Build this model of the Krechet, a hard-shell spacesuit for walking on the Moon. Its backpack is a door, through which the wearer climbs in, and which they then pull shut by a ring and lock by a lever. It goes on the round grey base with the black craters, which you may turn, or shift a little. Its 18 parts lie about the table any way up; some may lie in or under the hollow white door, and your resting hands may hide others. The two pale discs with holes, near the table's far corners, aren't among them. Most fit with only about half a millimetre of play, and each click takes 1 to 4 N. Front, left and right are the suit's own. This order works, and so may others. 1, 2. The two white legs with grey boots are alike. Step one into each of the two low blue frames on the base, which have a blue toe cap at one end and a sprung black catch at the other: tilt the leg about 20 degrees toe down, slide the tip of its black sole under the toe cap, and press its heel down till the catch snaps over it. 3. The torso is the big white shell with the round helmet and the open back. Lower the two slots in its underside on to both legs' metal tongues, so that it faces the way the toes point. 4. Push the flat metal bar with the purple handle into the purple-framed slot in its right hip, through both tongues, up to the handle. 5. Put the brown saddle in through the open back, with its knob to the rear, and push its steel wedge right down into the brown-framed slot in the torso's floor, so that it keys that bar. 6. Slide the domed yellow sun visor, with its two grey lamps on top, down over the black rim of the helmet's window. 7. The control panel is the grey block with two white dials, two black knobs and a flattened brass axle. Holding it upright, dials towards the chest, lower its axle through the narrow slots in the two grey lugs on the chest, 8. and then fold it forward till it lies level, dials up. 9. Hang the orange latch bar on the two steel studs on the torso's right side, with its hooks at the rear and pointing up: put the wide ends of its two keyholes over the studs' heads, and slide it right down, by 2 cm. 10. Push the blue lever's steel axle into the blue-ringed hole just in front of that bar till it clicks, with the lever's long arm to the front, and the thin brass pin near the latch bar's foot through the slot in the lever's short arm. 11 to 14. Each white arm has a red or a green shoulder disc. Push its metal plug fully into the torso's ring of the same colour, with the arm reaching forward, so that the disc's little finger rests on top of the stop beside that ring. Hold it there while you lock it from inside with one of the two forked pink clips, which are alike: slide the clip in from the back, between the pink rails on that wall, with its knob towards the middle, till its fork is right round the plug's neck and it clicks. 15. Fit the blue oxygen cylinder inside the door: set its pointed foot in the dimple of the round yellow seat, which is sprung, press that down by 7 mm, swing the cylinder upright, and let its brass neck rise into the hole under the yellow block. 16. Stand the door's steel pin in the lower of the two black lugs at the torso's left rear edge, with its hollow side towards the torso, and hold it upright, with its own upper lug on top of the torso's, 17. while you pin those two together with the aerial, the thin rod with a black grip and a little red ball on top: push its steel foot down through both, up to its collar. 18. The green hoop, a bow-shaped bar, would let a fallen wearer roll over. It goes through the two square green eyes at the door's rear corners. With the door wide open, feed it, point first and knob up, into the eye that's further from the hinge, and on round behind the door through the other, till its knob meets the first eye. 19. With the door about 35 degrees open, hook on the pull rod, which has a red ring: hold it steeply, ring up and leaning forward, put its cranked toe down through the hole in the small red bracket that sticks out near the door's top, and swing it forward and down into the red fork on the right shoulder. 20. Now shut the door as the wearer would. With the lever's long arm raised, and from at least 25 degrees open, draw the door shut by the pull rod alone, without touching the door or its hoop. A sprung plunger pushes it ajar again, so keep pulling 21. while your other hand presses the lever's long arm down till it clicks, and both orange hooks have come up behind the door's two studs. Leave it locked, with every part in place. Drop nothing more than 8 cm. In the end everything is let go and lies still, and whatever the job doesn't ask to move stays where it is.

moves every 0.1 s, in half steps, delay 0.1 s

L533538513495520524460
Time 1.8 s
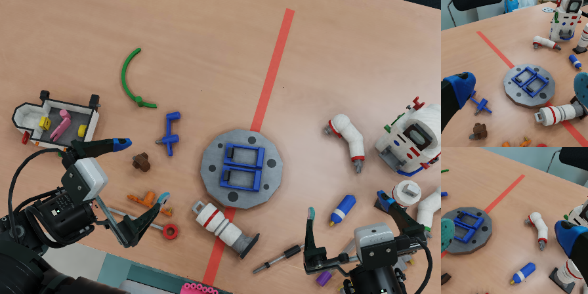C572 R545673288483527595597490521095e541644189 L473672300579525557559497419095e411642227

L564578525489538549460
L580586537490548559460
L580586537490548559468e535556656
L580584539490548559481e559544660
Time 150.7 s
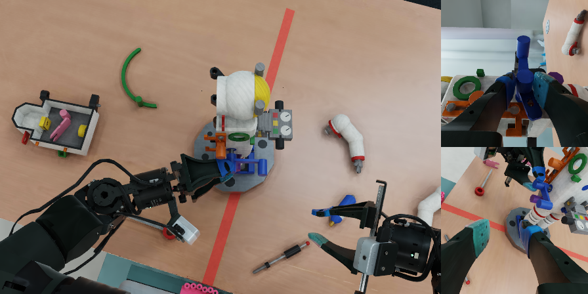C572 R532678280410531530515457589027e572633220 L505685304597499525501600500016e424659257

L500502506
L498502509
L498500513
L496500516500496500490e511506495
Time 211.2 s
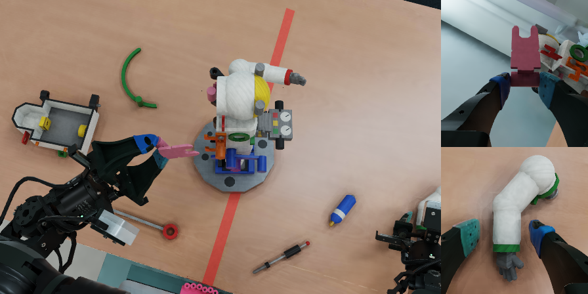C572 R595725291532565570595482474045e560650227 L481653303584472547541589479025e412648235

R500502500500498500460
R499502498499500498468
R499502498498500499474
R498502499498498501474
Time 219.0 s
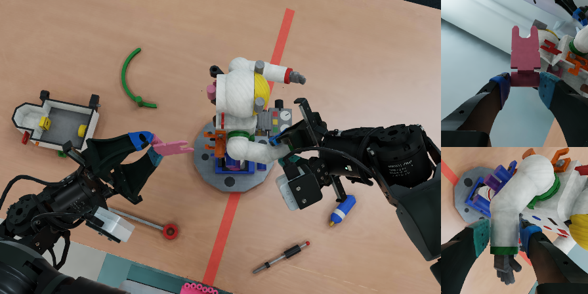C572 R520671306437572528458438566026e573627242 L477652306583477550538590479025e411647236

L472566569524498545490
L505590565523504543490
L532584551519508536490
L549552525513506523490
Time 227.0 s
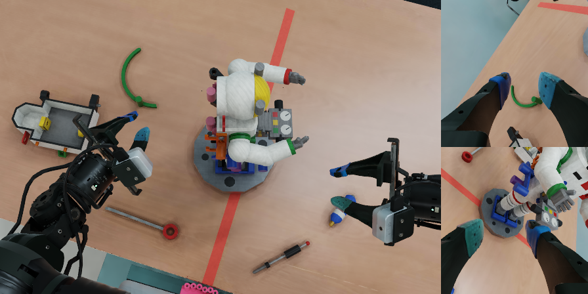C572 R541677293412542524490437577039e574629236 L465688325548530582549568446026e422656236

R498504492e496512495 L424556526440444474500
R498500494 L425550530441444476500
R498502494 L425552528441444476500
R501502496 L425552528440444474500
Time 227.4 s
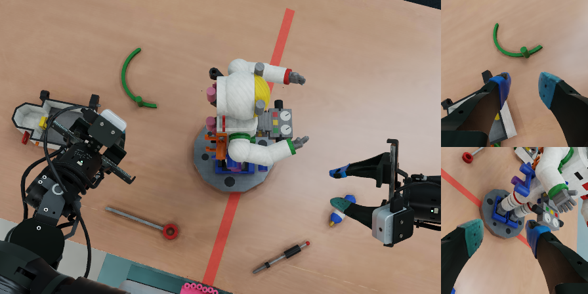C572 R541677293412541523491437577039e573630235 L450701330522564574583527452026e431661240

L425554528440444474500
L441540526455456480500
L454528520469468486500
L471514508483484492500
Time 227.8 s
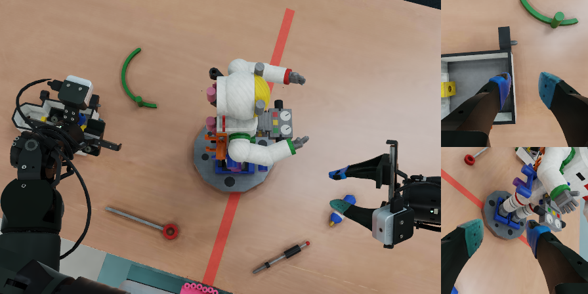C572 R541677292412541522491438578039e573630235 L440710333514583554597500474026e436664251

L480504504494492500500
L490500501
L492500500
L492500500
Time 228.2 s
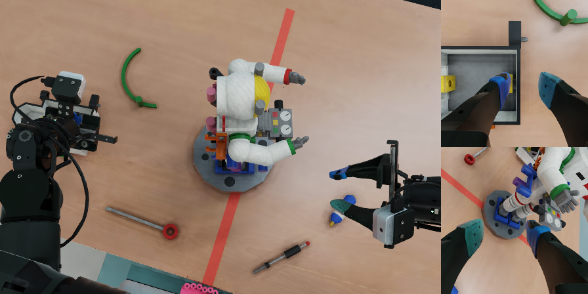C572 R541677292412541522491438578039e573630235 L438710334514584553597499477026e436664254

L492502500
L494500502
L494500502
L496500501
hold
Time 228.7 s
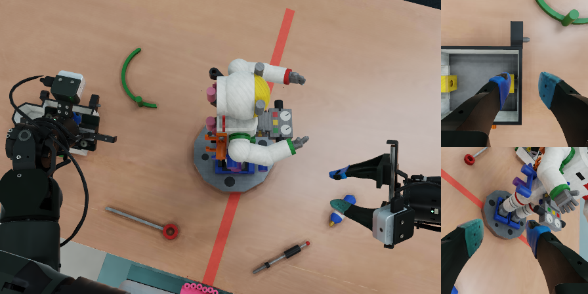C572 R541677292412541522491438578039e573630235 L438710334513584552597499477026e436664254

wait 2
L499516511
L500532521
L504538522
L510534520
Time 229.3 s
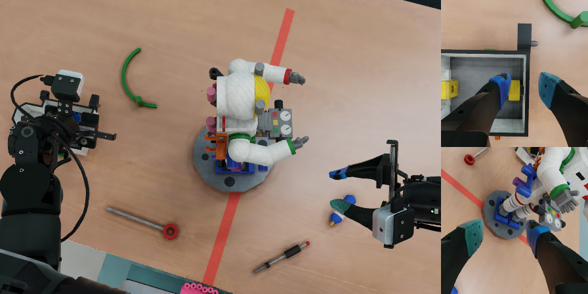C572 R541677292412541522491438578039e573630235 L437715337512584553598499479026e436664257

L506524515
L505516509
L503508503500502500475
L504502501502502499475
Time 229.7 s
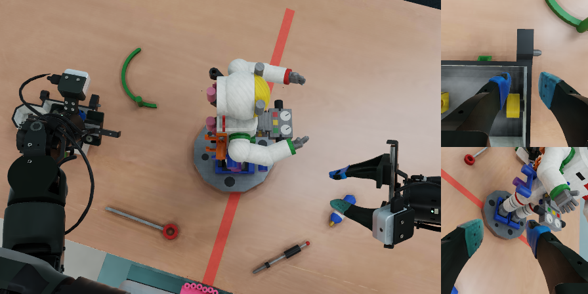C572 R541677292412541522491438578039e573630235 L438718339512585552598499478013e437663260

L502498501502500499488
hold
hold
hold
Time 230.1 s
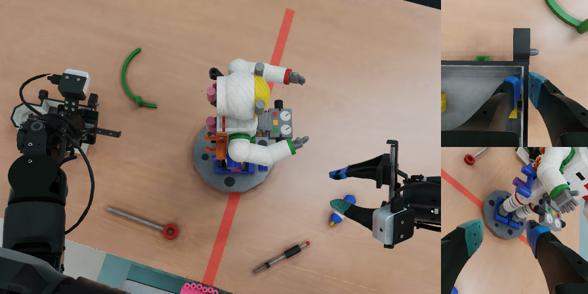C572 R541677292412541522491438578039e573630234 L438718339512584553598499478004e437663260

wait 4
R450460500473516516516 L504470499501504502498
R401420502447532532516 L505440496503506503498
R371396494439534541509 L521432486523530516498
R372400490438532539500 L535442469539554528498
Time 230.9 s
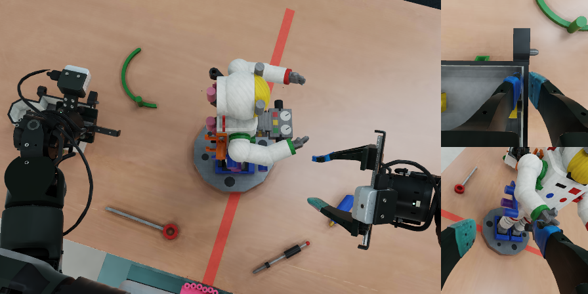C572 R529667295410533530515459590054e574628231 L439711338512583555596503473004e435663257

R372406483436530538500 L543458448540564536498
R366400485435532540500 L543456448540564538498
R391420484446526530500 L544452452542564536498
R417442481463514521500 L546454449542566536498
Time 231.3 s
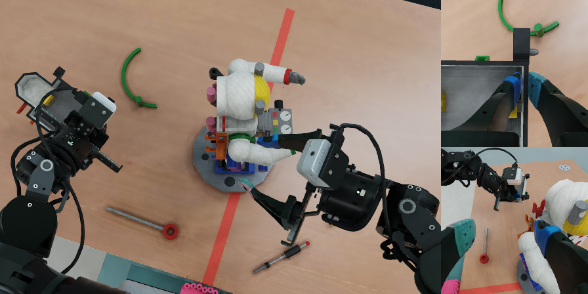C572 R503646294412522542545512589054e576623229 L448700330523566572568542440004e425659242

R460474491482506509500e495516506 L543456448540564536498
R484492494e496516499 L546456449540564536498
L546456451542564536498
L546456449541564534498
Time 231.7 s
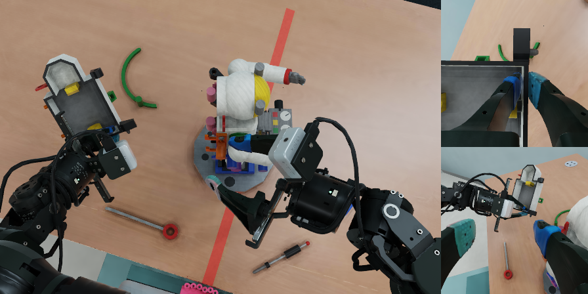C572 R498643294412522543547520586054e576624229 L456692322538553576529571436004e415651236

L544456450539564534498
L544456450542564536498
L544454450542564536498
L546454449539564534498
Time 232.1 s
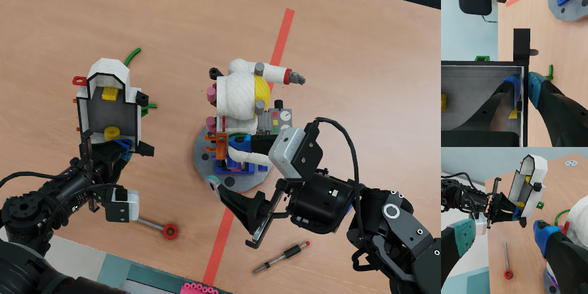C572 R498643294412522543547521586054e576624229 L464682312559544568483589458004e405640237

L546454451541564534498
L544452452543564533498
L533462463533550526498
L526470474524534518498
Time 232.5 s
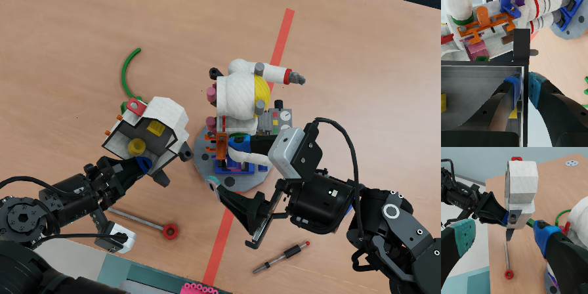C572 R498643294412522543547521586054e576624229 L473674302575544550451587498004e399631243

L513486488514516511498
L503494497503506503498e494486516
Le496490514
hold
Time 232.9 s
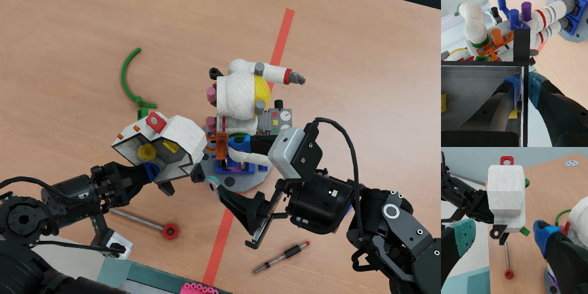C572 R498643294412522543547521586054e576625230 L476671300578545545446583511004e397627247

hold
hold
R484506509
R468512518
R462514519
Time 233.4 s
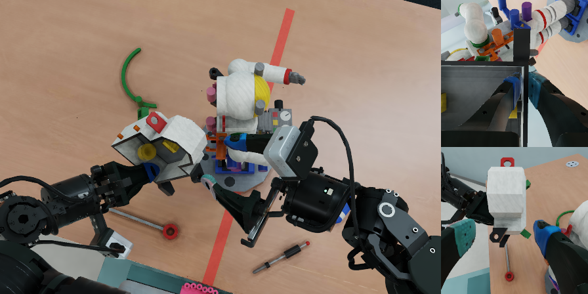C572 R496643295412521543547521586054e575626231 L476671300578545545446583511004e397627247

R466514520
R477512513
R486510508e488524510
R495508506499502498460e492516502
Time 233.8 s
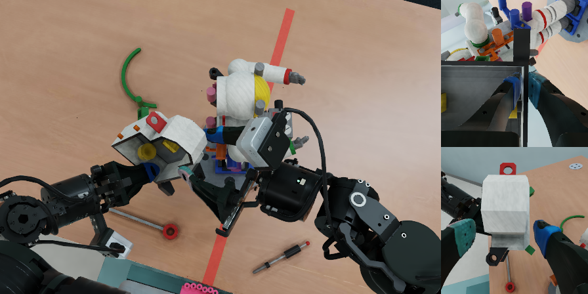C572 R489645297412521542546521586054e573631237 L476671300578545545446583511004e397627247

R499502504500502500460
R503502503501502498460
R501500502501500498463
R502502501501500498463
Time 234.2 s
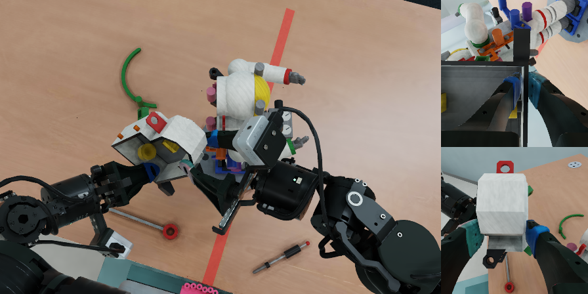C572 R489645298412522543547521586037e572633237 L476671300578544545446583511004e397627247

R502502501499500498463
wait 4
L500500500500500500514
L500500500500500500514
L475486486500500500511
R498496501 L450472471
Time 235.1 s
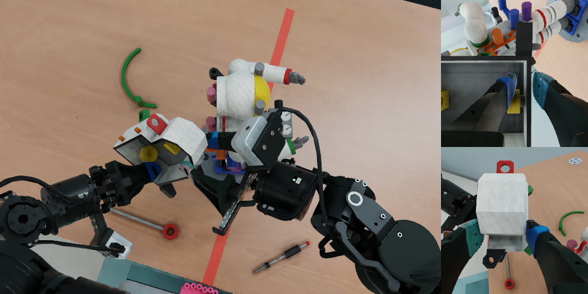C572 R489646298413524542547521585037e572633237 L474670300578544546446584511016e397624244

L433472470483496491540
L421476479465488479540
L424490512451480468527e511498453
L436502531443474461508
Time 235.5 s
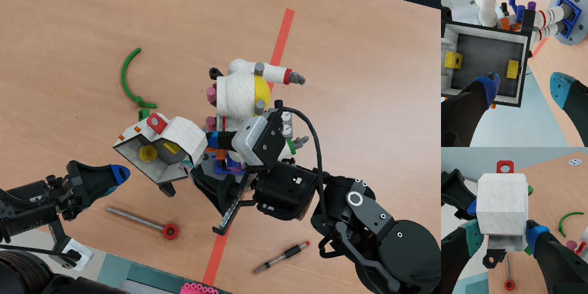C572 R489646298412523543547521585037e572633237 L463664296581541541458590494051e396617237

L449506546441476457500
L458510548440478457500
L464516556438478458500e498538544
L468516561437478456500e501538552
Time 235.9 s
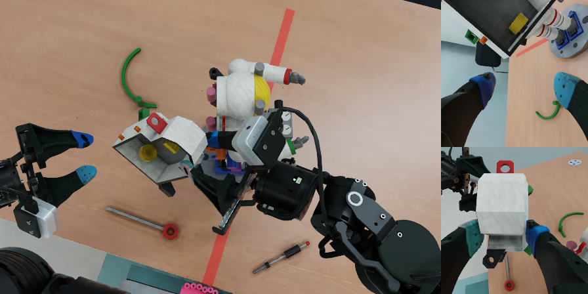C572 R489646298412523543547521585037e572632238 L454665304586532540492586449055e396619241

R489464514514492485490 L481508564456484465500
R478430525528484469490 L494508556471492479500
R462454542547474455490e470500584 L500506529487496491500
R453508547556468444490e456510590 L500502508
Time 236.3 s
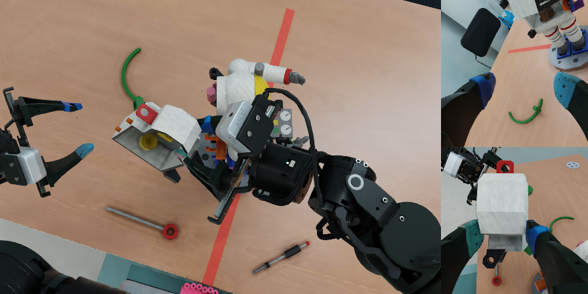C572 R486640301414531539542502591037e570631245 L450667316588524541516567427055e396624251

R452564556553470439490
R450582556552468437490
R443602554550468437490
R438612558549468440490
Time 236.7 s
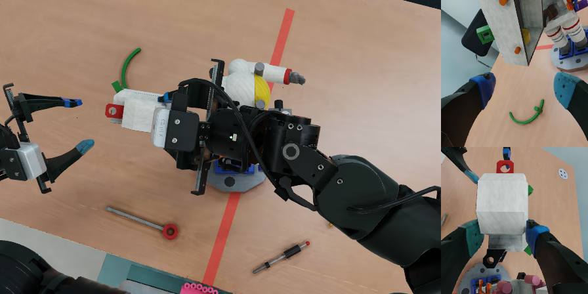C572 R477651312424552538511452587037e560633261 L450667317588524541516566427055e396624252

R448596542531478457490
R461570532515490475490e440526524
R483534520507498490490e466524506
R492512507
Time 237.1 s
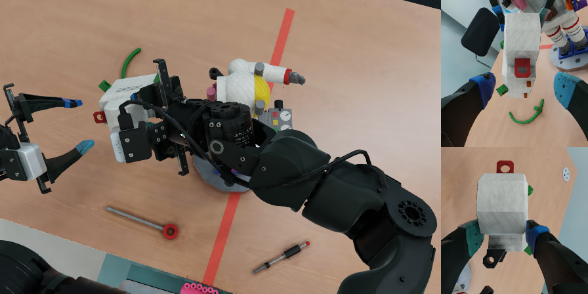C572 R467668321434563541484435574037e547635270 L450667316588524541516566427055e396624252

hold
hold
hold
hold
hold
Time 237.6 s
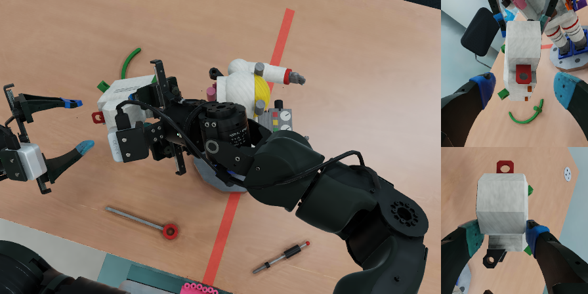C572 R467668321434563541484435575037e546637270 L450667316588524541516566427055e396624252

hold
L517504508
L536508517
L543504519
L541500519
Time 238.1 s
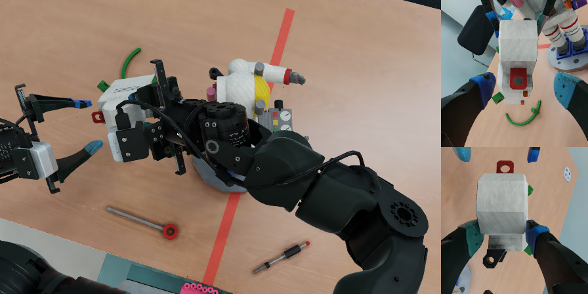C572 R467668321434563541484435575037e546637270 L454669318588526541515566426055e397626253

L529502514
L519500509
L508498506500500500460
L503498503500500500460
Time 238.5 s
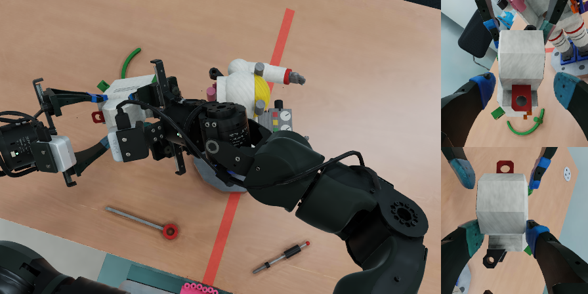C572 R467668321434563541484435575037e546637270 L459670320588525541516566427049e398629255

L502498501500500500460
L502498499500500500464
L504498499500502500464
L504498499500502500464
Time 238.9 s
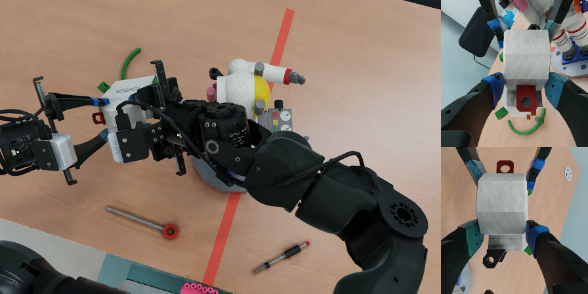C572 R467669321434563540484436575037e546637270 L459669320587525542516566427037e398629256

hold
hold
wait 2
R500498500500500500514
R500496500500500500514
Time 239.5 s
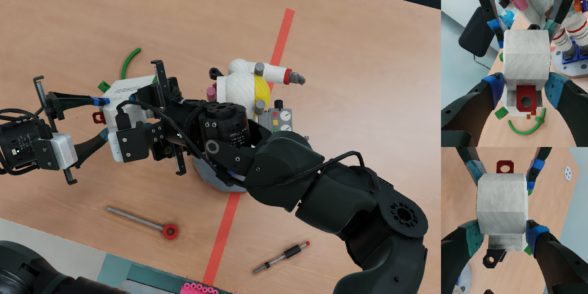C572 R468669321434563541484435575037e547637270 L459669321587525542516566427037e398629256

R528488490500500500512
R555480475
R555466461507512502492 L497498503
R535452450516522506492 L497498503
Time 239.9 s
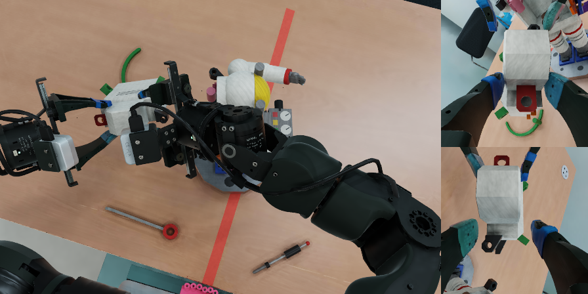C572 R474665319435561544488434574048e552637266 L460670320588526540515565426037e398629256

R541458413512524507495 L497500503
R565474389507524504500e558532393
R593510389496518501500e569514365
R601534397484510503500
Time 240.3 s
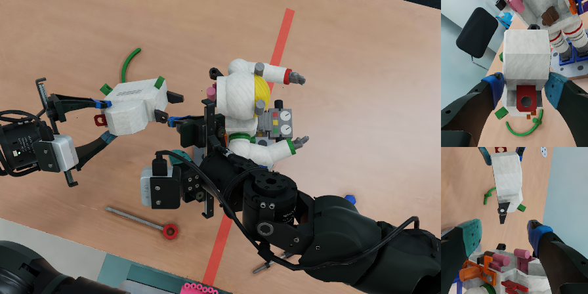C572 R486657301441553561505427569042e564637247 L460670320588526540515566426037e398629256

R616556414477508494500
R619562421474504491500
R618570428471498486500
R623576437470496482500
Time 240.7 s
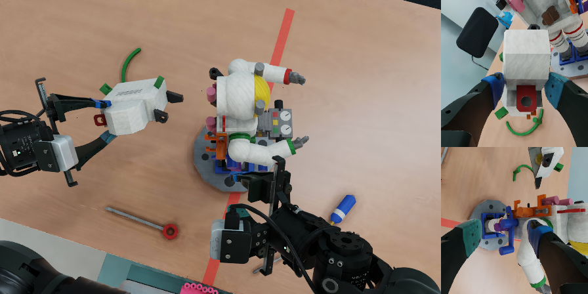C572 R506666288444562555506437577042e575627226 L460670320588526540515566426037e398629256

R630584445469494478500
R632588447467492474500
R635588454468486470500
R634588461469482465500
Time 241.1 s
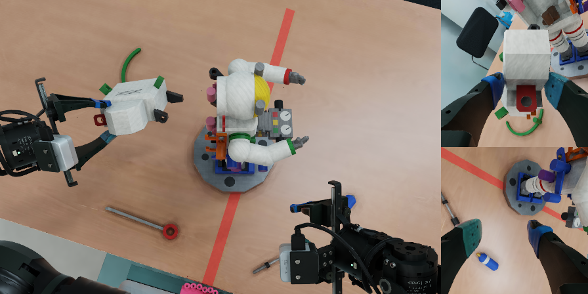C572 R529680279450577539491451587042e576616217 L459670320588526540515566426037e398629256

R637586478471476458500
R633584492474468453500
R616582518480458447500
R597580534484448444500
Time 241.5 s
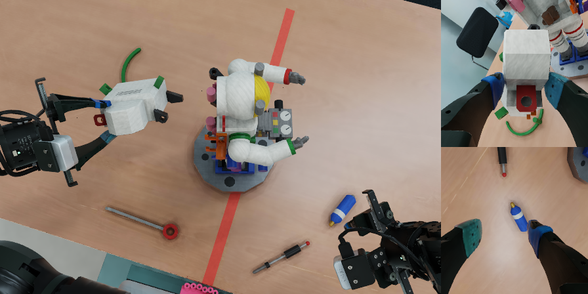C572 R555697276471594516459473587042e576621223 L459670320588526540515566426037e398629256

R529576562491446457500e474574589
R477574578494450466500e458576598
R447562559497474488500
R455554526494492500500
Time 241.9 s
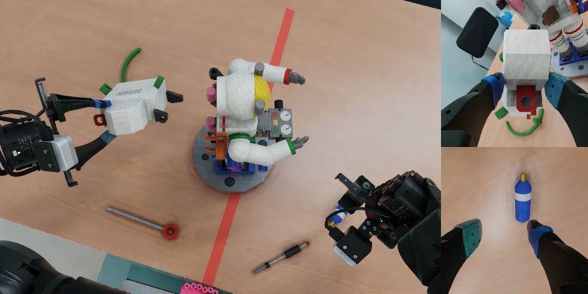C572 R558712289494600506425491566042e571633238 L459670320588526540515566426037e398629256

R495530504495504497500
R507514496496504495500
R508504491
R506504492
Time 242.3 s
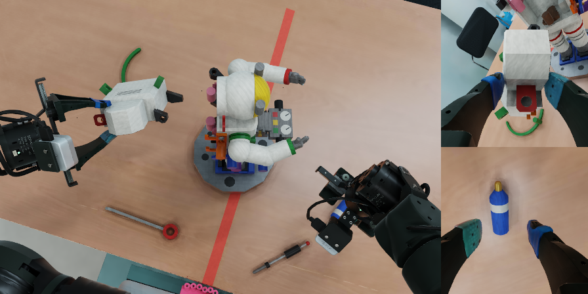C572 R555716292494600506424491565042e568637244 L459670320588525540515566426037e398629256

R508504491
R508504491
R504504493
R503502495
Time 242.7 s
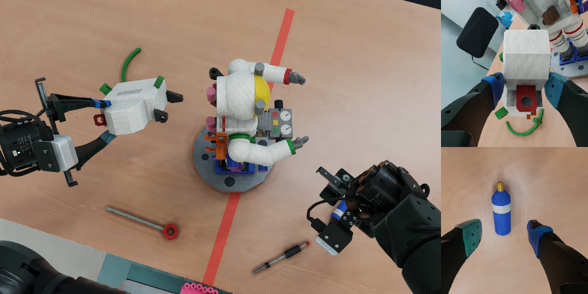C572 R555716292495600505425493565042e567638244 L459670320588525540515566426037e398629256

R503502497
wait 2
R499520498
R499540498
R495548497
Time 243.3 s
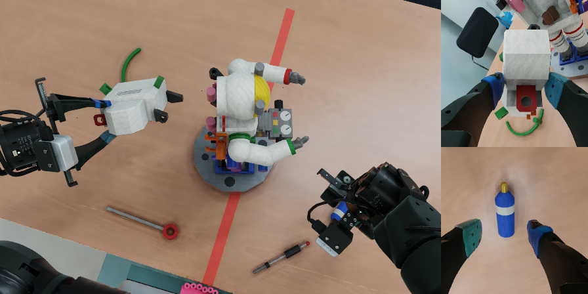C572 R556719291496600505425493566042e567638244 L459670320588525540515566426037e398629256

R496544499
R498530501
R500520500
R501508502500498500460
